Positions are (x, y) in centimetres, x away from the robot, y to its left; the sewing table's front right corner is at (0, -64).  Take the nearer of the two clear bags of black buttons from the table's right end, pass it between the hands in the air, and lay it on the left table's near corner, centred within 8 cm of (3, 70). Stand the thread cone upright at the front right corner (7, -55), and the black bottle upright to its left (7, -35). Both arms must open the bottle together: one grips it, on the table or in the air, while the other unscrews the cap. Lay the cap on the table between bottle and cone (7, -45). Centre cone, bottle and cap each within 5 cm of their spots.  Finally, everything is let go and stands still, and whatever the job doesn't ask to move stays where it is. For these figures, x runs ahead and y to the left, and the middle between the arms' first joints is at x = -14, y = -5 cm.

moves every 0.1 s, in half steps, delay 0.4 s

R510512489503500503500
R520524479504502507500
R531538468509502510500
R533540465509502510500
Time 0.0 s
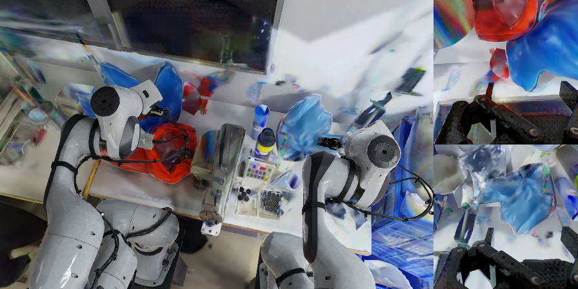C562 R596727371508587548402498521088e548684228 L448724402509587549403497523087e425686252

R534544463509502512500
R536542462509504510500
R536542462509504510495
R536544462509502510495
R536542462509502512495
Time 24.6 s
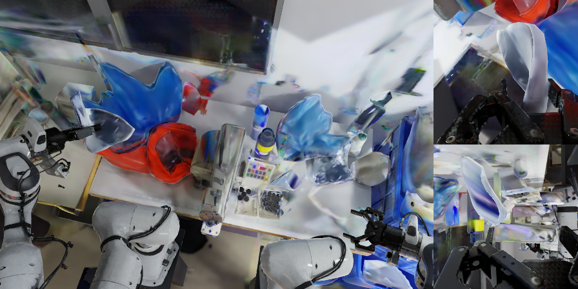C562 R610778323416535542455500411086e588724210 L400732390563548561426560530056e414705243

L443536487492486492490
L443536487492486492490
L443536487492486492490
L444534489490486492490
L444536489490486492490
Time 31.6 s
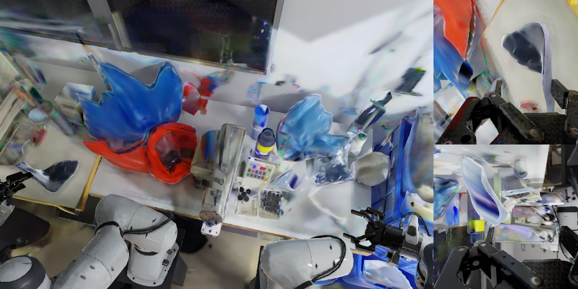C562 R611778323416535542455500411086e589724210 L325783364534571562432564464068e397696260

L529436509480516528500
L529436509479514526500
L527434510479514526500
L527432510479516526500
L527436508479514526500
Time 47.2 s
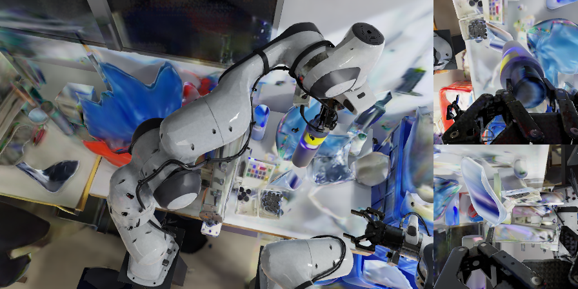C562 R611778323416535542455500411086e589724210 L578706377500600500524500597044e473665329

L521512443502502500490
L517512442
L513516443
L513518445
L512526448
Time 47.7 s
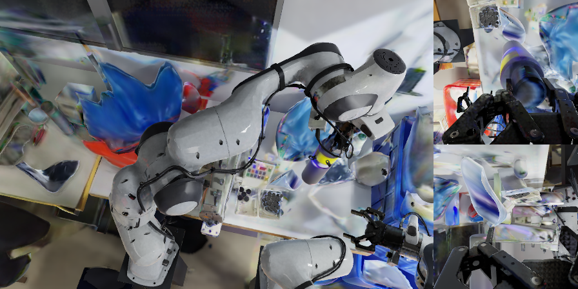C562 R611778323416535542455500411086e589724210 L586708363499600500525500597044e476665327

L511530450502502500490
L506540455
L505544462
L501552471
L499556478500502498490
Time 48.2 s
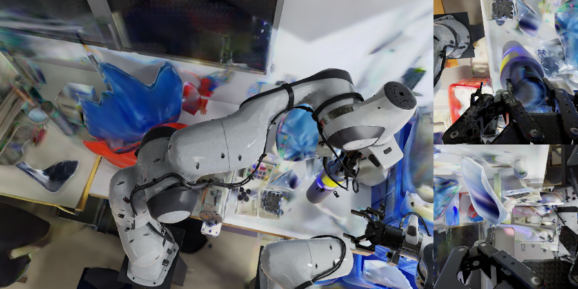C562 R611778323416535542455500411086e589724210 L590715346499600500527500596044e474664322

L495558487
L492558492
L491558498
L491558498
L492560500
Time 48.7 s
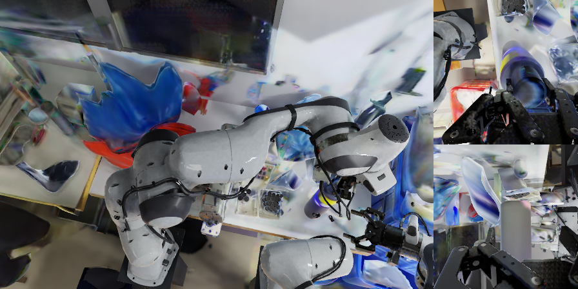C562 R611778323416535542455500411086e589724210 L590730337499600500528500596044e472663320

L491560498501502498490
L494554499
L496544501
L499532502
L500526502
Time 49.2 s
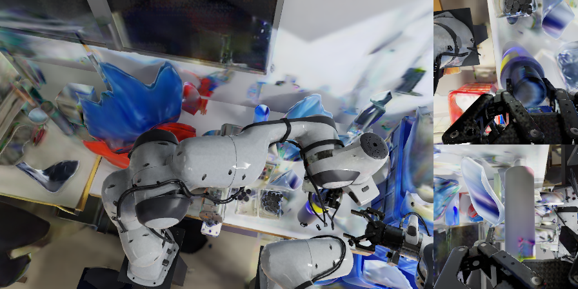C562 R611778323416535542455500411086e589724210 L587747336499600500528500596044e470662319

L502522501
L503518503
L505512503
L505506503
L504506501
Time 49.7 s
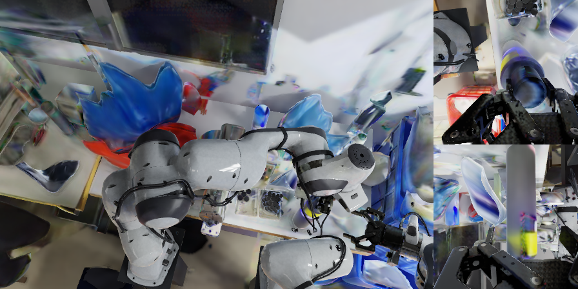C562 R611778323416535542455500411086e589724210 L585759336499600500529500596044e471662319

L502508501
L504512501
L505510503
L505508503
L505508503
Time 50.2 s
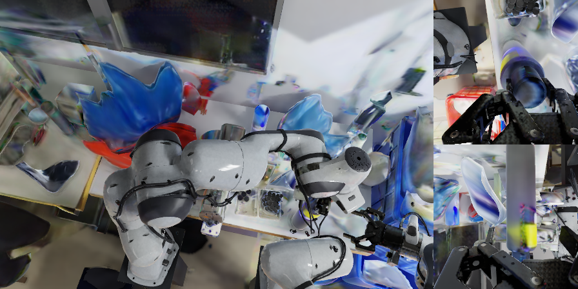C562 R611778323416535542455500411086e589724210 L585763336499600500529500596044e471662320

L505508503
L503508503
L503508503
L503508503
L503508503
L503508503
R483508506 L503508503
R466514512 L502508501
R446522523 L502508501
R440524525 L503508503
R438524525 L503508503
R440524525 L503508503
